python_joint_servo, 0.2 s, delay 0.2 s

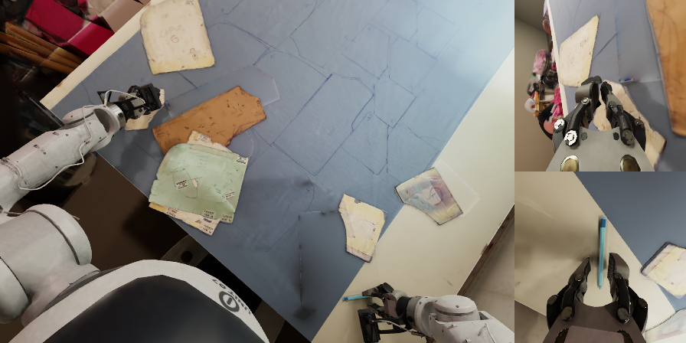R joints 31 -65 -97 -92 -76 -2 -37, 299 -315 14, -23 34 -91, 63 77 13, 31. L joints 124 -40 -105 -91 86 -3 4, 356 560 49, 86 8 -50, -33 -67 -66, 0. Camera 216 22 882, 18 15 -97, 64 -77 0
right.servo_j([0.546, -1.127, -1.688, -1.613, -1.325, -0.038, -0.647])
right.gripper.move(0.031)
left.servo_j([2.165, -0.701, -1.828, -1.582, 1.496, -0.058, 0.073])
left.gripper.move(0.000)

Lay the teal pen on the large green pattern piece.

right.servo_j([0.535, -1.131, -1.686, -1.602, -1.329, -0.040, -0.657])
right.gripper.move(0.012)
